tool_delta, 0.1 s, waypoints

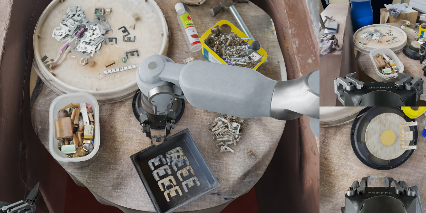R -5 1012 335, 1 99 -12, 99 1 14, 43. L -319 829 174, 15 57 81, 98 1 -19, 102. Camera 1024, 0 92 39, 100 0 0

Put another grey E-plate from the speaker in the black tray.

R505501459499500500489
